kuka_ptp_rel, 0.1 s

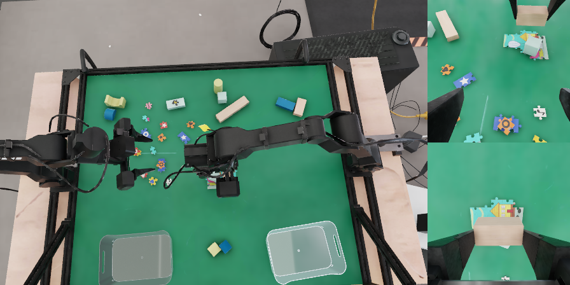R joints 2 124 102 -69 0 1, -9 -46 73, 0 -1 -100, -100 -1 0, 60. L joints 5 51 24 -9 0 0, 26 168 133, 7 -81 -58, -100 -9 0, 80. Camera -204 -12 971, 29 0 -96, -5 -100 -1

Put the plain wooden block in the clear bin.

R: PTP_REL {A1 0.03, A2 0.02, A3 0.26, A4 -0.28, A5 0.00, A6 0.01}
R: GRIP(50.8)
